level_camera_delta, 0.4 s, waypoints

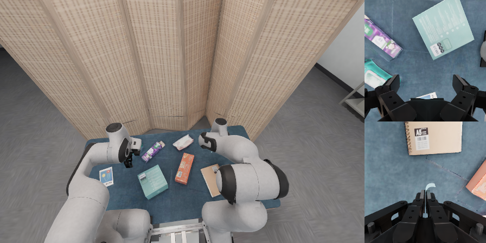R 235 990 545, 0 100 -1, -97 0 -24, 2. L -303 851 393, 0 100 -1, 5 -1 -100, 85. Camera 1147, 1 77 63, 100 -1 0

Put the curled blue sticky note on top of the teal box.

R383484443500466500498 L407501514499501501500
